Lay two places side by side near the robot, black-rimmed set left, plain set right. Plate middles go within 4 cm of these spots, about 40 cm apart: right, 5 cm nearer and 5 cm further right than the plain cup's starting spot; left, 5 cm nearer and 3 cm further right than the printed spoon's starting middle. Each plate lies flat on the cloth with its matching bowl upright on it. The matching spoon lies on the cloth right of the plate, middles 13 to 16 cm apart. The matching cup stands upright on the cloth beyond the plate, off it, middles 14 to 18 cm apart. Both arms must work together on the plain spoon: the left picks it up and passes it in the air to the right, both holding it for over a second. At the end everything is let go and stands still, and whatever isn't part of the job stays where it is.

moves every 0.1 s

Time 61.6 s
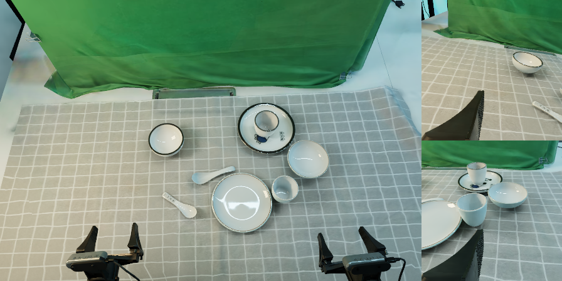C564 R573707292485533593599501515099 L432703291499523597599487504099

R497497501496499501500
R495495503491498502500
R491490507485497503500
R487486510481497503500
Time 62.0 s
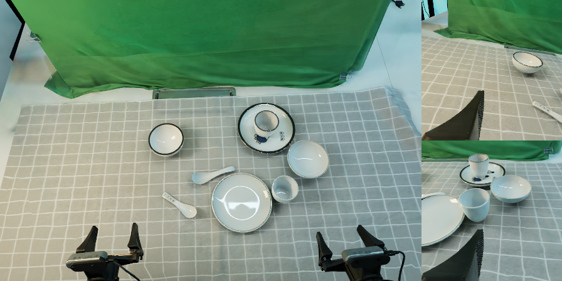C564 R571706293483543589598504517099 L432703291499523597599487504099

R484486515479497503500
R481489519478498502500
R478494524478499501500
R479497527478501498500
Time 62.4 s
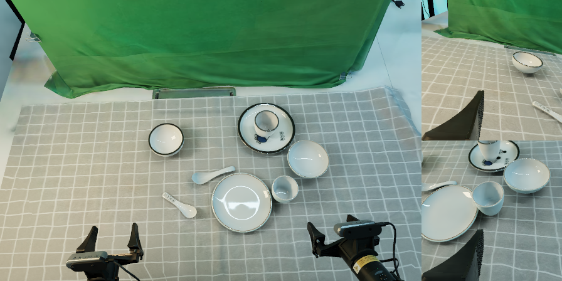C564 R564704298478564574597511519099 L432703291499523597599487504099

R480502530480502496500
R479505530481502495500
R477510529483502494500
R476513528484502494500
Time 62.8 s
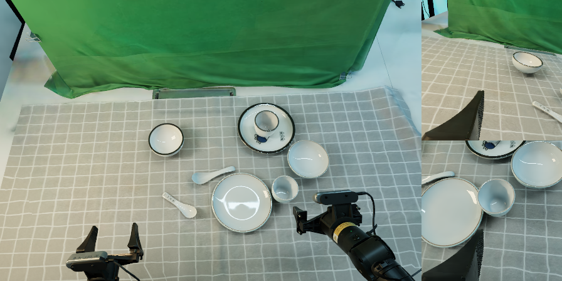C564 R557706307483579559598510515099 L432703291499523597599487504099

R485509519490501495500
R486510516492501495500
R487511514493501495500
R486511515493501495500
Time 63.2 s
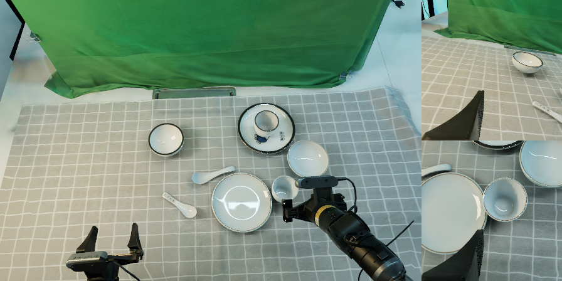C564 R552710311488585551599507513099 L432703291499523597599487504099

R491507511496501496500
R493506509497501497500
R493506509497501497500
R493506509497501497500
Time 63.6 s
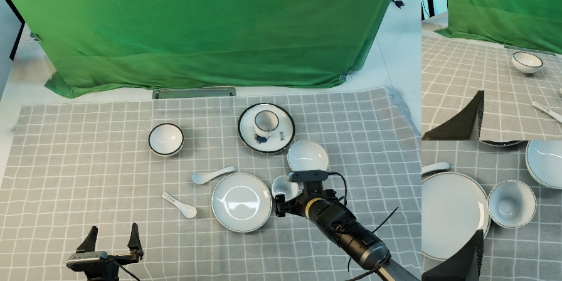C564 R549713314491588546599504512099 L432703291499523597599487504099

R494506508497500497500
R495505507498500497500
R495505506498500497500
R495505506498500497500
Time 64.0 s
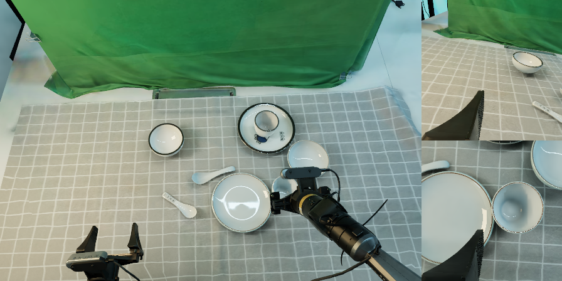C564 R547715316493590544599502511099 L432703291499523597599487504099

R496504506498500497500
R498502505
R499500503
R500500502
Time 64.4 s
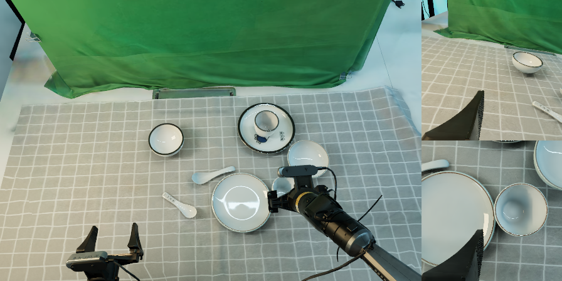C564 R546716317494590543599501511099 L432703291499523597599487504099

R500500502
R500500502
hold
hold
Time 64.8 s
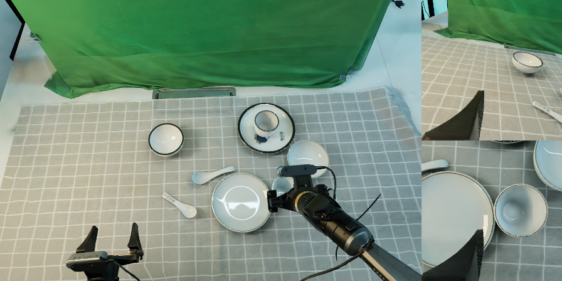C564 R546716317495590542599500511099 L432703291499523597599487504099

hold
hold
hold
R499508506
R498517512
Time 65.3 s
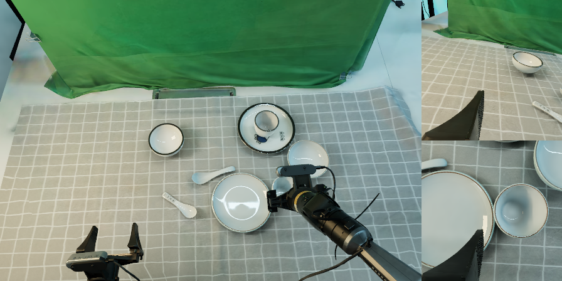C564 R546718318496591542599499512099 L432703291499523597599487504099

R497523516
R497523517
R498521515
R499514509
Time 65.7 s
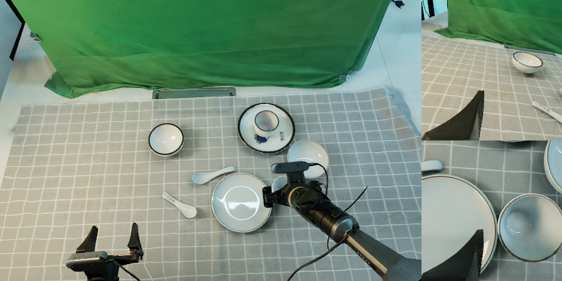C564 R545724322496591542599499512099 L432703291499523597599487504099

R500513506
R501512505
R502513505
R502512504
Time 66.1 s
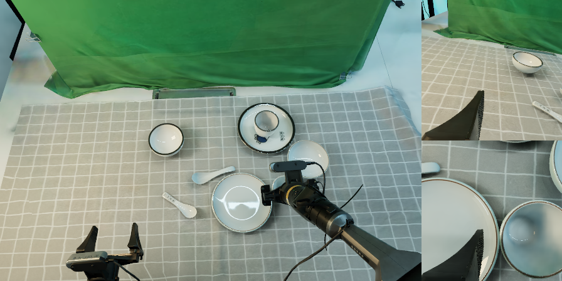C564 R544728324495590542599499512099 L432703291499523597599487504099

R502511503
R502511503
R502511503
R502509502
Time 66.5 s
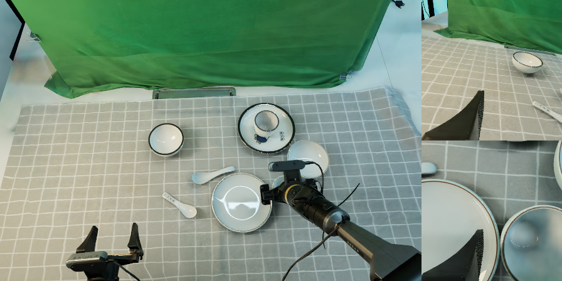C564 R544730326495590542599499512099 L432703291499523597599487504099

R502506500
R502504499
R502504499
R502503499
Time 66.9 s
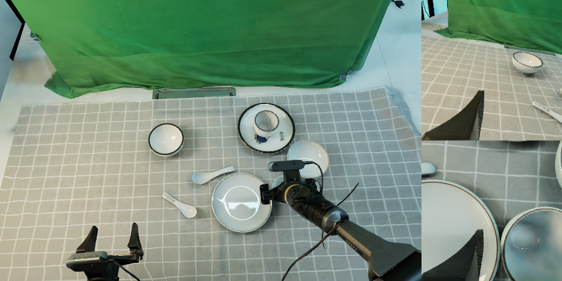C564 R544731326495590543599499512099 L432703291499523597599487504099

R502503498
R502502499
R501501499
hold
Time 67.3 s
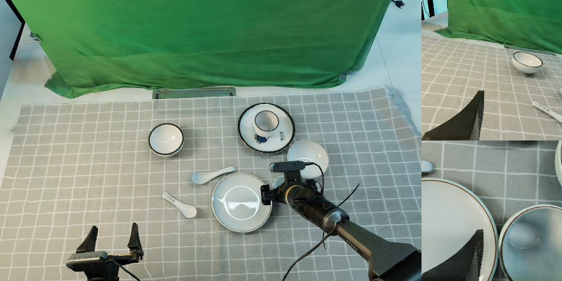C564 R544732326495590542599500512099 L432703291499523597599487504099

hold
hold
R500500500501500500460
R500500500501500500460
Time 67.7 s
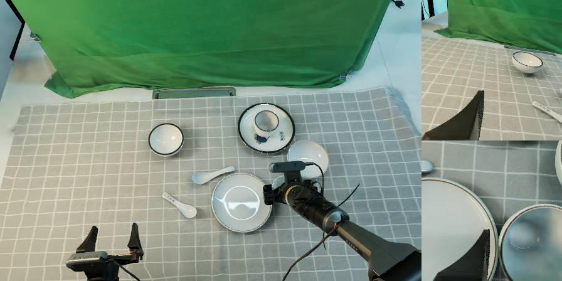C564 R545732326495590543599500512078 L432703291499523597599487504099

R500500500501500500460
R499499500500500500460
R499499500500500500460
R499499500500500500460
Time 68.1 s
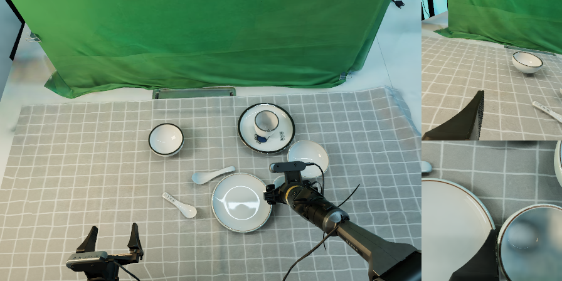C564 R545732326495590543599500511071 L432703291499523597599487504099

R499495500
R500490500
R500480500
R499471500
R498465501
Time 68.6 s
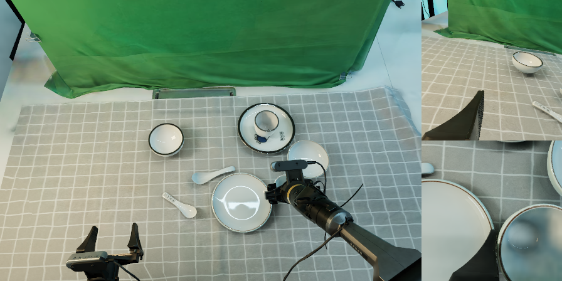C564 R545727325496591542599499511071 L432703291499523597599487504099

R498463501
R498474501
R498484501
R498492501
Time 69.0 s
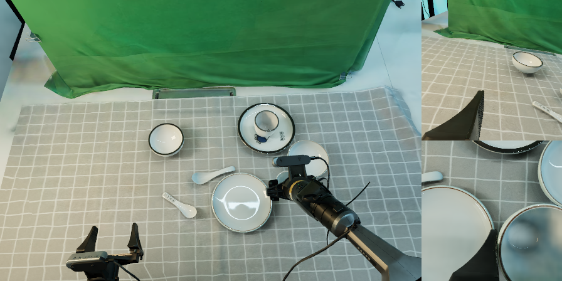C564 R545721325496591542599499511071 L432703291499523597599487504099

R498493501
R497493502
R497493502
R498494502
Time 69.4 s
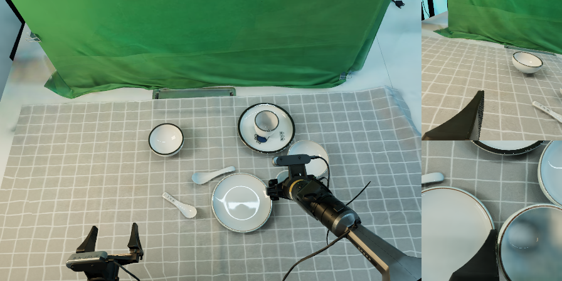C564 R545720325496591542599499511071 L432703291499523597599487504099

R499496501
hold
hold
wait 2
R507497502501499500490
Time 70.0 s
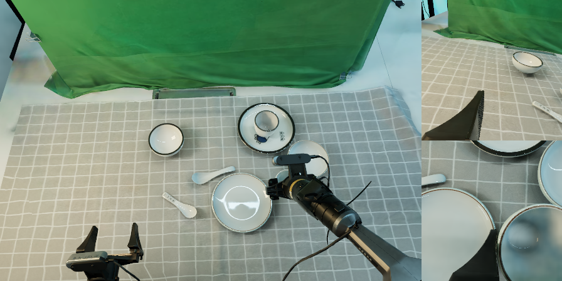C564 R545719326495590543599500511071 L432703291499523597599487504099

R515494505
R526490509500497500490
R533488511500496500490
R537488512500495500490
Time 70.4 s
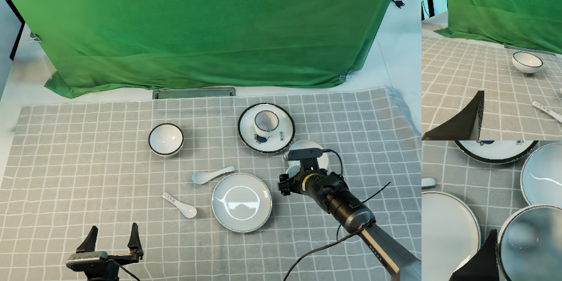C564 R553716329494590543599500515071 L432703291499523597599487504099

R538488512500495499490
R539490512500495499490
R539492513500495499490
R539495513500494500490
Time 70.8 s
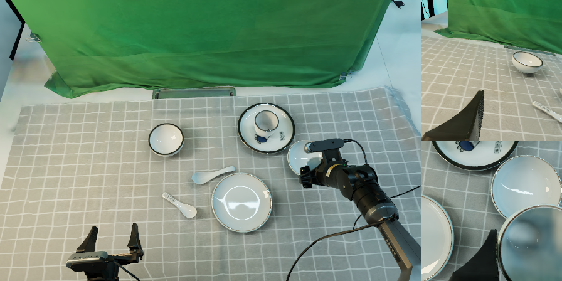C564 R565712333492590543598500520071 L432703291499523597599487504099

R539497513500494500490
R540502513500494500490
R540506513499495500490
R539509513499495500490
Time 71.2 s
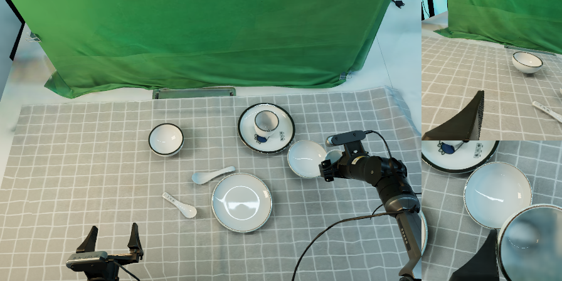C564 R578711338489590543597500526071 L432703291499523597599487504099

R539511513499495500490
R538514513499495500490
R538517512499495500490
R536520512499495500490
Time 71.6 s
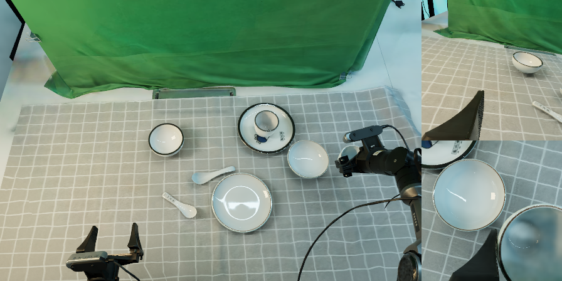C564 R591715342487590542595499532071 L432703291499523597599487504099

R535523511499496500490
R523517507499497500490
R519520506
R516521506499498501490
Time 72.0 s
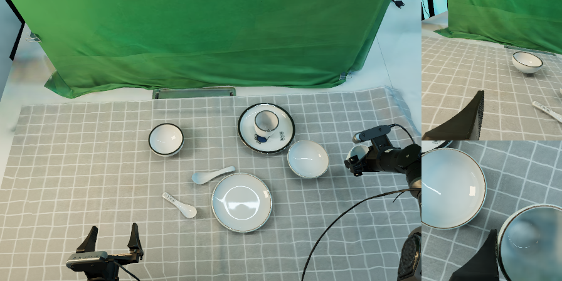C564 R598720345485590541593499536071 L432703291499523597599487504099

R517522506
R513516505
R509515504
R505515503
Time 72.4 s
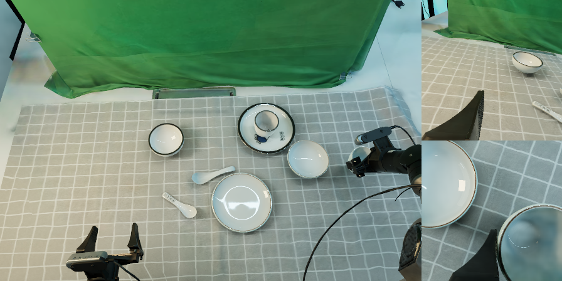C564 R601725346484590540593500538071 L432703291499523597599487504099

R505516502
R504516500
R503517498
R503518497
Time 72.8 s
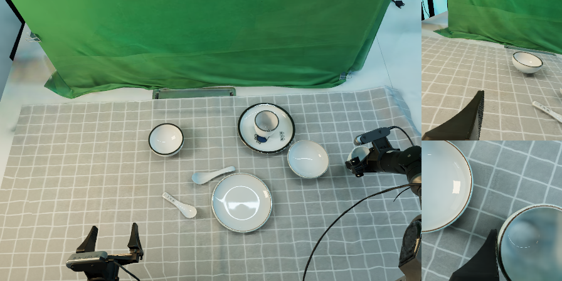C564 R601727347484590541592499538071 L432703291499523597599487504099

R503518497
R503517497
R503513497
R503510497
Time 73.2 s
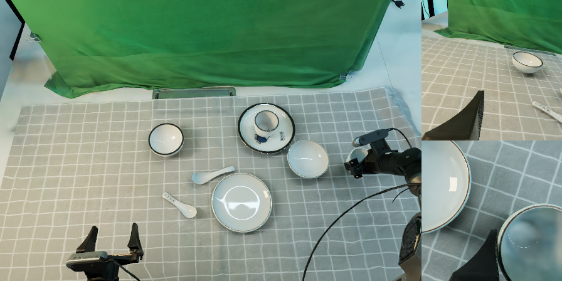C564 R601730347484590541592499538071 L432703291499523597599487504099

R502509497
R502509497
R502509497
R502507497
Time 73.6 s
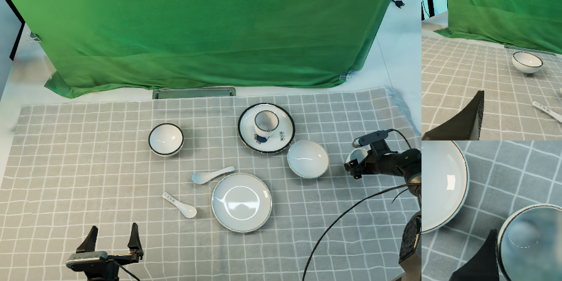C564 R602731347484590541593500537071 L432703291499523597599487504099

R501504498
hold
hold
hold
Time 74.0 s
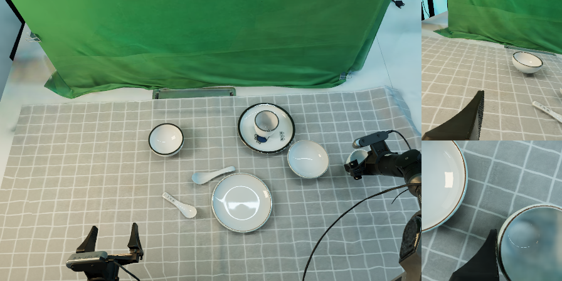C564 R602732346484590540593500537071 L432703291499523597599487504099

R500499499500500500523
R501497498500500500523
R502489494500500500520
R503481490
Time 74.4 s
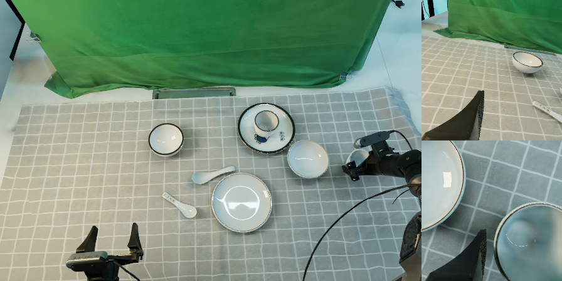C564 R603730346485590542593499536093 L432703291499523597599487504099

R502470487
R502463483
R498460483497499501500
R494458486497499502500
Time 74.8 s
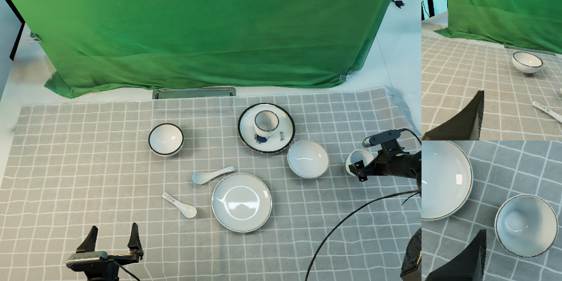C564 R604721343484589542594501535093 L432703291499523597599487504099

R482466485494501506500
R472474482492503509500
R463482481491504512500
R459486481490504512500
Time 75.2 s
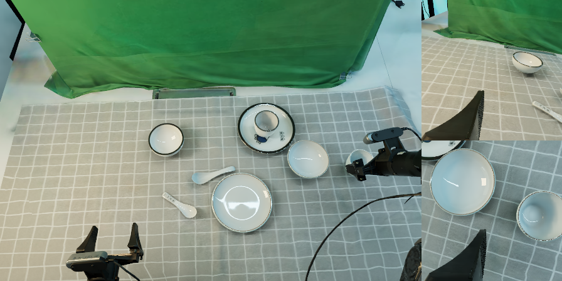C564 R597713338478590536594511531093 L432703291499523597599487504099

R458490480490505513500
R456492479490505514500
R455495478489505515500
R454496479489505515500
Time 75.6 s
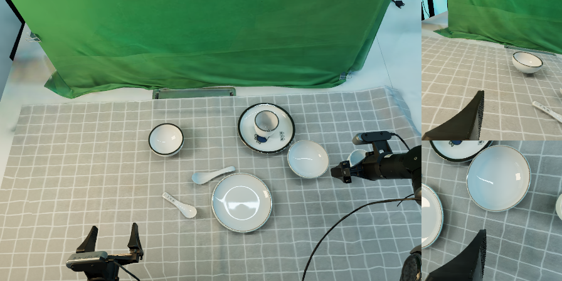C564 R583710332466590528593528523093 L432703291499523597599487504099

R454497479489505515500
R454498479490505515500
R455502478490505515500
R456505479490505515500
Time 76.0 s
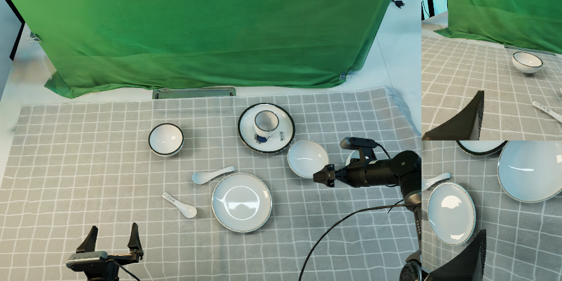C564 R571710326455587523589543513093 L432703291499523597599487504099

R458510480490505515500
R459514481490505514500
R462518483492504513500
R465521485493504512500
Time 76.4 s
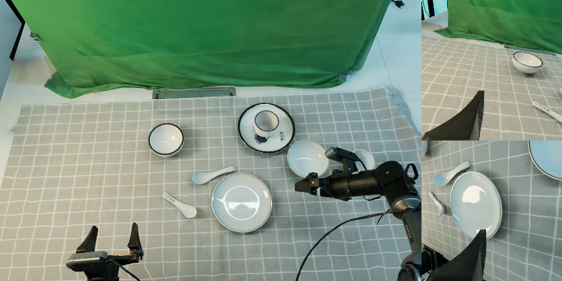C564 R556716319442580515581559501093 L432703291499523597599487504099

R469523488494504510500
R474523490494503508500
R479521492495502507500
R486513494497500504500
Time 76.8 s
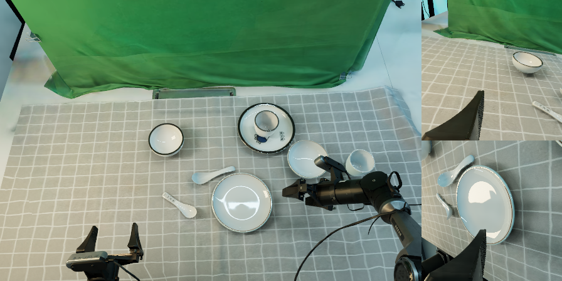C564 R549723316436576514576565493093 L432703291499523597599487504099

R487511494498499504500
R488510494498499503500
R488510494498499503500
R489509494498499503500
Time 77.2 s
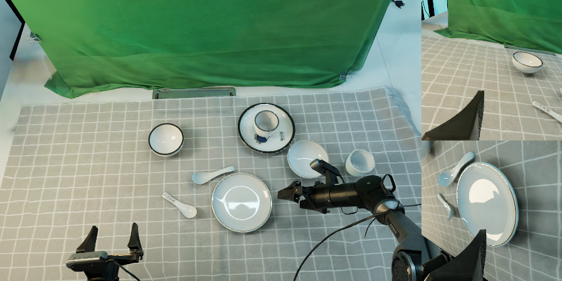C564 R546726315434574514574567491093 L432703291499523597599487504099

R491508494498499503500
R491507494498499503500
R491507494498499503500
R491507494498499502500
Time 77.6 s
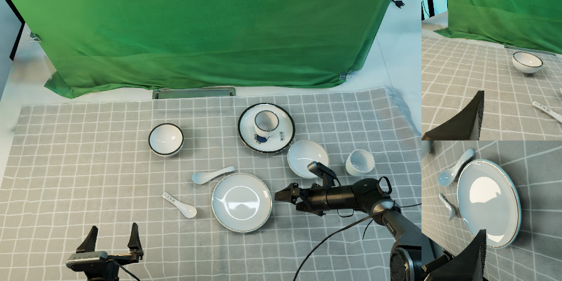C564 R544728315432572513572569489093 L432703291499523597599487504099

R493505495
R495503496
R496502496
R496502496
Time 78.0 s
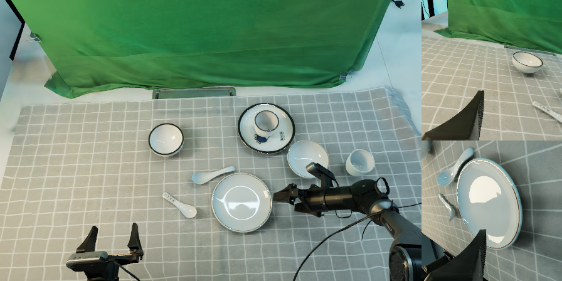C564 R544728314432572513571569489093 L432703291499523597599487504099

R497501496
R497501497
R498500498
R498500498
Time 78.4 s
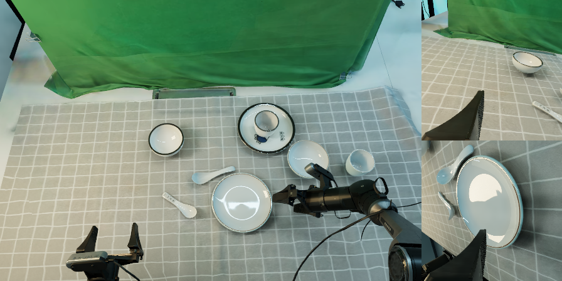C564 R543729314432572512572569489093 L432703291499523597599487504099

hold
hold
R500500499500500501460
R500500499500500501460
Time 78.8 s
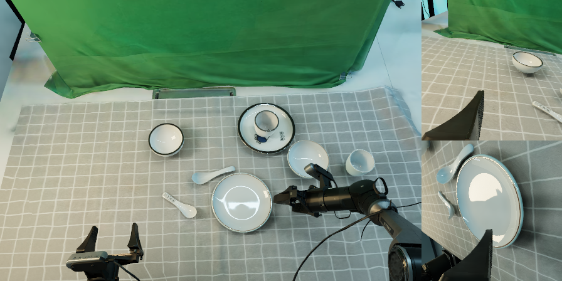C564 R543729313432572512571569490070 L432703291499523597599487504099

R499499499500500501460
R499499500500500500460
R500499500500500500472
R500499500500500500489
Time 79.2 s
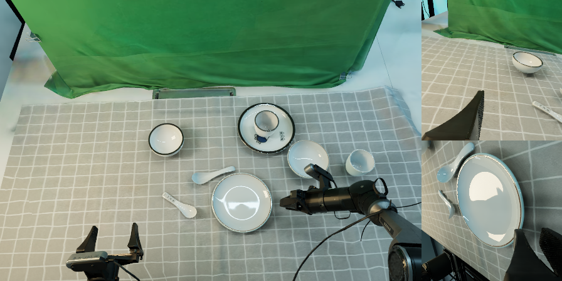C564 R543729313432572512571569490021 L432703291499523597599487504099

hold
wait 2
R496507501
R492514502
R488520503
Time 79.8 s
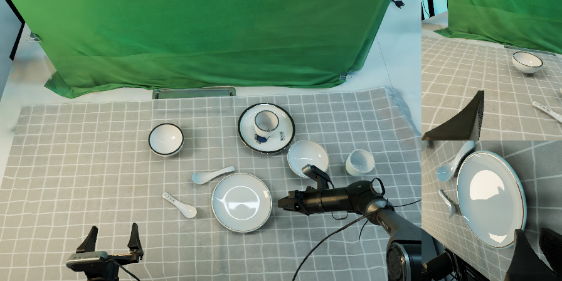C564 R541731313431571511570570489020 L432703291499523597599487504099

R488521504501500500500
R489518505
R494512504
R494510503
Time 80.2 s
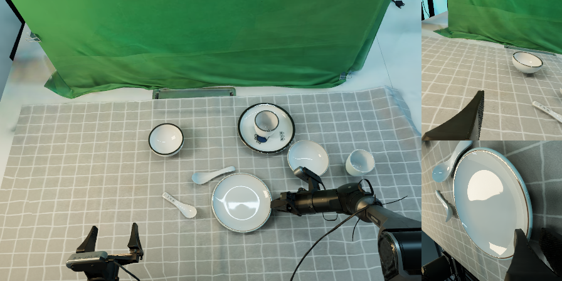C564 R537735314430570510570571490020 L432703291499523597599487504099

R494508503
R494508503
R494508503
R494507504
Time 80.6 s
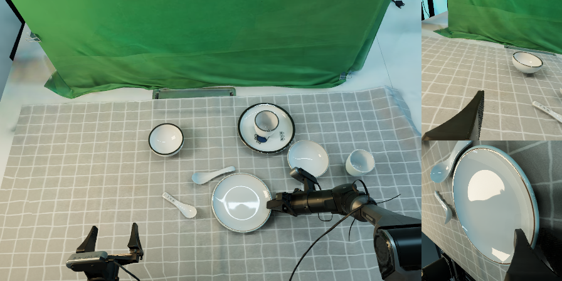C564 R534737314430571510570571490020 L432703291499523597599487504099

R495507504
R496506504
R499505504
R500503504
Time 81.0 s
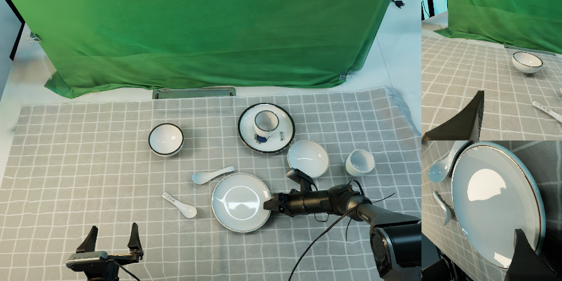C564 R532738314430571510570571489020 L432703291499523597599487504099

R501503504
R502503504
R502502504
R502502504
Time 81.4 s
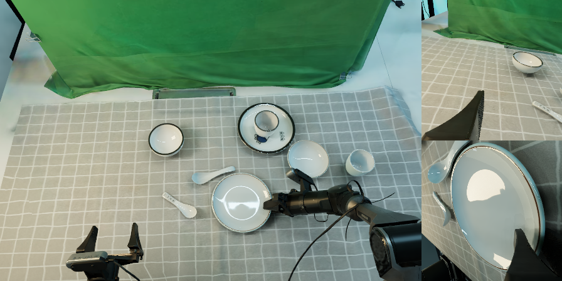C564 R532739314430571511570571489020 L432703291499523597599487504099

R502501503
R501501503
R500500502
hold
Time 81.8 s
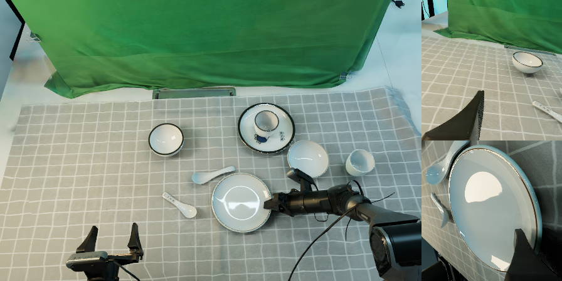C564 R533739314431571511571570490020 L432703291499523597599487504099

hold
hold
R500499501500500500479
R500500500500500500479
R500500500500500500491
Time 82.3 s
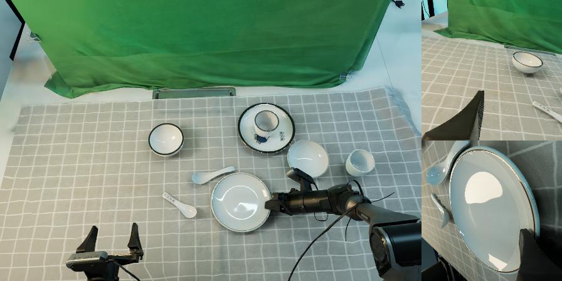C564 R532739315431571511571570490009 L432703291499523597599487504099

R500500500499500500491
R500500500499500500491
R500494500
R500489499
R501478499
R500467500
